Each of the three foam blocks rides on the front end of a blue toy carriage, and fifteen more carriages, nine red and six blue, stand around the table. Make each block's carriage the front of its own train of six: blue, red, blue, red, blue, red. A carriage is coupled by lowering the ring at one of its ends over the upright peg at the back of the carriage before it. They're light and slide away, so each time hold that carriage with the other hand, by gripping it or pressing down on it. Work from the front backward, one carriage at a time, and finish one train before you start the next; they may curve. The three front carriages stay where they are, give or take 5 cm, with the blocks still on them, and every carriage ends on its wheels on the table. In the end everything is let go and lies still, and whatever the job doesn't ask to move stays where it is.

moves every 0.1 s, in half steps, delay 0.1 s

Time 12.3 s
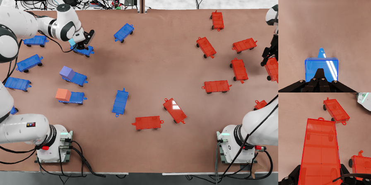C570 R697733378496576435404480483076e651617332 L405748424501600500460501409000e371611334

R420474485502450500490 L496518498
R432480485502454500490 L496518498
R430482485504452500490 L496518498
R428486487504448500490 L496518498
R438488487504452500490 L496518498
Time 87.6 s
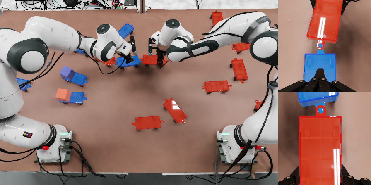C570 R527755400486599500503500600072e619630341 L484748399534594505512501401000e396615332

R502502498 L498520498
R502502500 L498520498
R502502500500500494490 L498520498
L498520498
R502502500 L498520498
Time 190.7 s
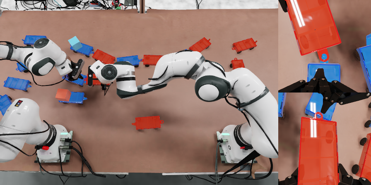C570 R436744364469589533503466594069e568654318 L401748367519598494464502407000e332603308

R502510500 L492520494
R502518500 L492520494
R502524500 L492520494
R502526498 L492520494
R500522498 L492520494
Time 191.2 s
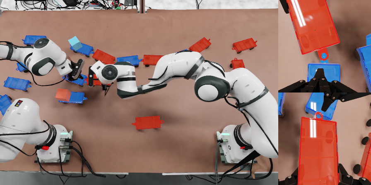C570 R437747364469589533503466594069e568655319 L401748367519598494464502407000e332603308

R498516500 L492520494
R498510500 L492520494
R498508502 L492520494
R498506502 L492520494
R498506502 L492520494
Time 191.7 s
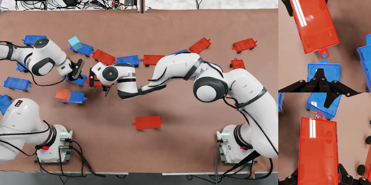C570 R437750363469589532503467594069e568657318 L401748367519598494464502407000e332603308

R498506502 L492520494
R500506500 L492520494
R500504500 L492520494
R500504502 L492520494
L492520494
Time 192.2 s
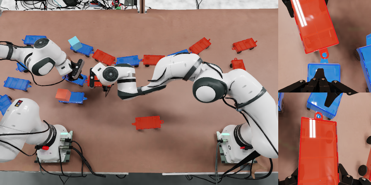C570 R437751363469589532503467594069e567658318 L401748367519598494464502407000e332603308

R500504502 L492520494
L492520494
R498504500 L492520494
L492520494
R498504502 L492520494
R500504502 L492520494
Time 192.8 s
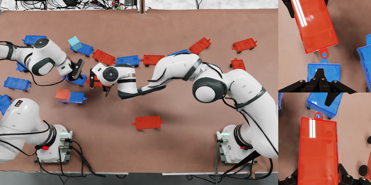C570 R437752363469589532503467594069e567658318 L401748367519598494464502407000e332603308

R500504502 L492520494
R500506502 L492520494
R500506502 L492520494
R498506500 L492520494
R498506500 L492520494
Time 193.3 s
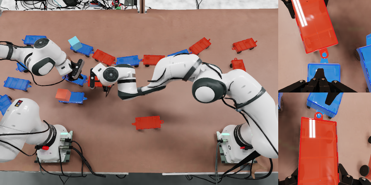C570 R437753363469590532503467594069e567659318 L401748367519598494464502407000e332603308

R498508500 L492520494
R498508500 L492520494
R500506502 L492520494
R500504502 L492520494
L492520494
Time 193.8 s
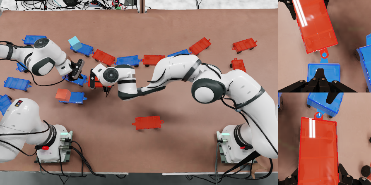C570 R437754363469590532503467594069e567659318 L401748367519598494464502407000e332603308

L492520494
L492520494
L492520494
L492520494
L492520494
L492520494
L492520494
L492520494
L492520494
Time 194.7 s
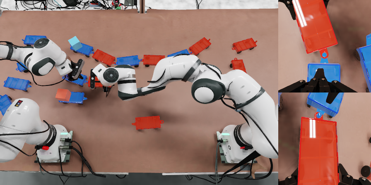C570 R437754364469589533502466594069e567660318 L401748367519598494464502407000e332603308

L492520494
R500500498500502500520 L492520494
R500500498498502500520 L492520494
R500500498498502500520 L492520494
R500500498498502500515 L492520494
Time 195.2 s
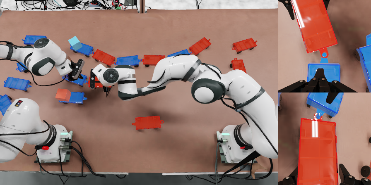C570 R437754364469589533502466594081e567660318 L401748367519598494464502407000e332603308

L492520494
L492520494
L492520494
L492520494
L492520494
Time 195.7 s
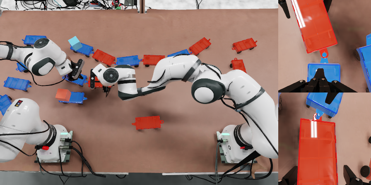C570 R437754364469589533503466594089e567659318 L401748367519598494464502407000e332603307

L492520494
L492520494
L492520494
R502488496 L492506494
R502474492 L492492494
R502446482 L488462494
R506422474 L488432496
R533406449500500494500 L470402505
R563400427498500492500 L454384511496498496500
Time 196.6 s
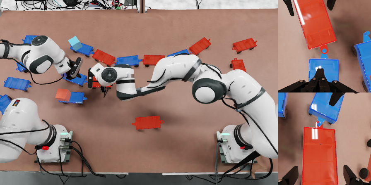C570 R433746361467589532504467594089e568655318 L398741368515599495465500406000e330601300

R587422413496500488500 L440398517496498492500
R607446412494500486500 L434416523498498490500
R617468418494500486500 L434430527498498486500
R603486440494500488500 L460448519496500486500
R601492440494500488500 L458456519496500488540
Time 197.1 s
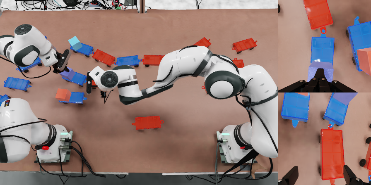C570 R441735346470590531503469595089e573639317 L383728373511599496468500405000e324601286

R599492436494500490500 L450462521498500490540
R601490428492500490500 L434464525498500492540e451534467
R589490442494500492500 L444468523498502492540e455532471
R593486444494500492500 L438472521500502492540
R597486442494502492500 L430478519500500492540
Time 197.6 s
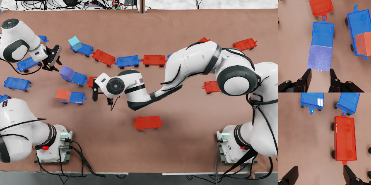C570 R451734335473592527501472596089e579628317 L371724376510599495470499405054e321602281

R605486436494502492500 L418484519500500494535
R593488450494502494500 L432486517502502494521
R601488452494502492500 L428490513502502494508
R607488454494502492500 L422490511502502494500
R615490448494502492500 L410492510502500496500
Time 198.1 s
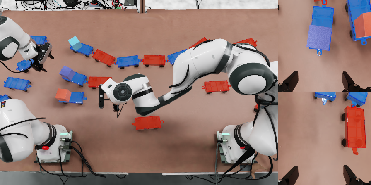C570 R460732325476594524500475597089e584621315 L359723378508600496472499404089e320603278

R601490460496504492500 L428492507502502494500
R609490466496504492500 L426492501502502494500
R615488468494504492500 L424492497502502494500
R623488468494504490500 L412494496502500496500
R610490478496502492500 L430494497502500494500
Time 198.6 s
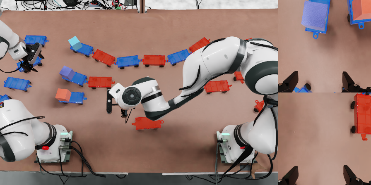C570 R472730316479596520500480598089e591613313 L344723378505600497475499403089e319604274

R616488490496502490500 L428494491502500494500
R622488496496502490500 L424496485
R632488502494500490500e575426439 L412496482502502496500e459542449
R614490506498498492500 L430496485502502494500
R618490520500498490500 L432498481502502494500
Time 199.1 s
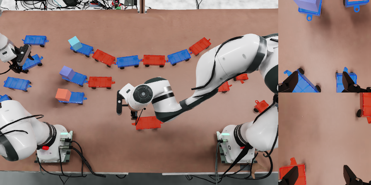C570 R488728312483598513500486599089e601604309 L327723375502600498478498403089e319605268

R621488530500500490500 L430502477502502494500
R627488536498500490500 L417504471502500494500
R609492536500500492500 L434504477502502494500
R611496544502500492500 L432510473504502494500
R611498550502500492500 L431514469504502494500
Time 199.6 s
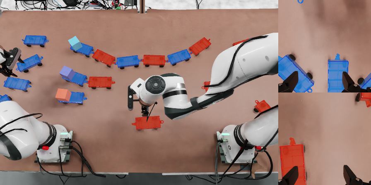C570 R502725316487599509500491600089e610597303 L314723371500600498480498402089e318606263

R615496558500502490500 L423520465504500494500
R599498552504502492500 L440516475504502494500
R599500560504502492500 L444530479506502494500
R601502564504502490500 L448544483506502494500
R607504574504502490500 L444558481506502494500
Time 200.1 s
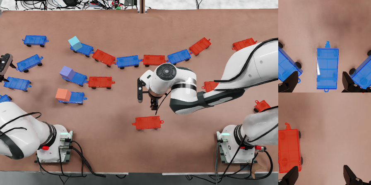C570 R514722322489599503499497600089e616592294 L301728364497600497482497402089e317608258

R595508568508502490500 L458550489506502492500
R599512578512502486500 L476554498506504492500
R603512582514504484500 L492558510506504492500
R606506588510504486500 L500566516506506492500
R589504574506504490500 L504554518504504492500
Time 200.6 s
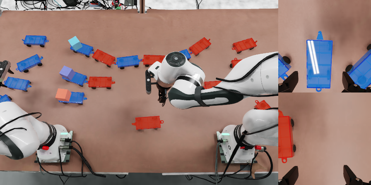C570 R526721333492600502498498600089e615590281 L295737360497600498482497402089e315610258

R585500575504504490500 L506548518504502492500
R587498571502502490500 L504542518504500492500
R587496573500502490500 L504540518504500494500
R579494567500502492500 L506536516504500494500
R571492561500502492500 L508530516504500492500
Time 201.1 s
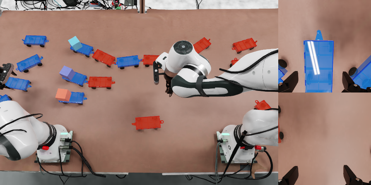C570 R535720343495600501498499600089e615589280 L295742360497600498481497402089e312612261

R565492555500502492500 L508524516504500492500
R561494549502502494500 L506520514504500492500
R557496545502502494500 L506518514504500492500
R555498539502502494500 L506518514504500492500
R549498531502502494500 L506518514504500492500
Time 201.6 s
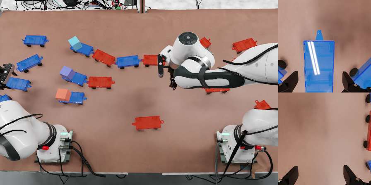C570 R541719350496600500499500600089e616589281 L295743360497600498481497402089e311613261

R547498529502500494500 L508518514504500492500
R547498529500500492500 L508520514504500492500
R549500531500500492500 L508518512504500492500
R551500533500500494500 L508516512504500494500
R547502531 L508514510504500494500
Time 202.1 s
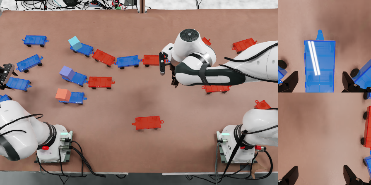C570 R543718353498600500499500600089e616589282 L295743361498600498481498402089e311613261

R542504525 L508512510
R538504519 L508512510
R534504515 L508512510
R532504515 L508512510
R532504515 L506512510
R532504513 L506512510
R532506513 L506510508
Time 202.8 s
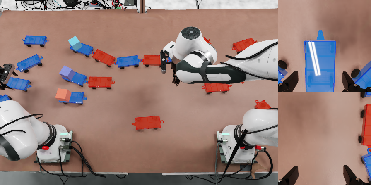C570 R545718354498600500500500600089e616589282 L295744361498600499481499402089e310614261

R534506513 L506510508
R532506513 L506508508
R532506513 L504508506
R532506513 L504508506
R532506513 L504508506
R532506513 L504508506
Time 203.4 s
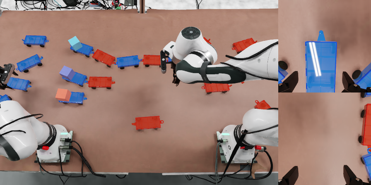C570 R545718355498600500500500600089e617589282 L295744361499600499481499402089e309615260

R530504513 L504508506
R524504510 L504506506
R514504504 L504504504
R510504500
R508504498
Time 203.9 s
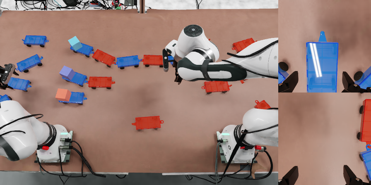C570 R548718357499600499500501600089e617589283 L296745362501600500481500402089e308616260

R508504498
R508504498
R508504498
R506504498
R506502500
R504500500
hold
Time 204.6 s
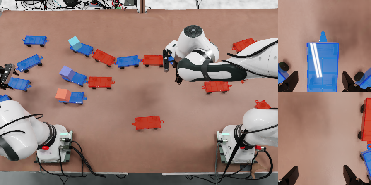C570 R548719356499600499499501600089e617589283 L296745362501600500481501402089e308617260

hold
L496512496
L494524494
L496528496
L500528500
L502526508
L502524510
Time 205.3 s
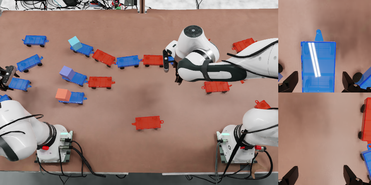C570 R549719356499600499499501600089e617589282 L295749360500600499481499402089e307618261

L502528510
L502528510
L504524510
L504522510
L504520510
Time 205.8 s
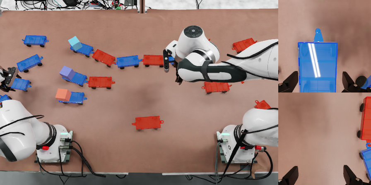C570 R549718356500600500499500600089e616589282 L295753360500600499481499402089e305620263

R496502498 L502520508
R496502498 L502520508
R496502498 L502518508
R496500498 L502516508
R496500498 L502510508
